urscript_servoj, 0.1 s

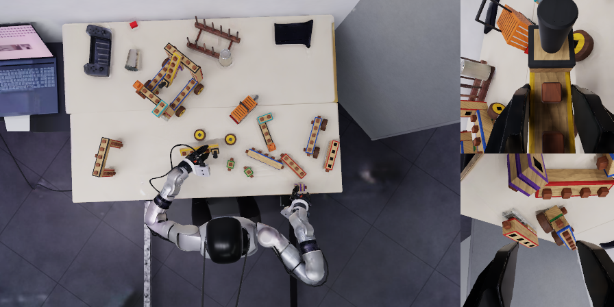R joints 93 -59 -74 -59 -46 -9 39, 129 -307 144, 51 -31 -80, 66 74 13, 48. L joints -30 55 -22 -22 4 11 -40, 324 64 125, 55 -70 -46, -68 -6 -73, 31. Camera 240 -24 1505, 5 -1 -100, -9 -100 0
servoj([1.6252, -1.0378, -1.2919, -1.0312, -0.8003, -0.1551, 0.6763]) # right
rq_move(108) # right
servoj([-0.5181, 0.9559, -0.3853, -0.3803, 0.0674, 0.1913, -0.6986]) # left
rq_move(159) # left

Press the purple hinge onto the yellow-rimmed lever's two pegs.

servoj([1.2734, -1.2148, -1.1906, -1.0369, -0.4497, 0.0377, 1.2172]) # right
rq_move(112) # right
rq_move(255) # left
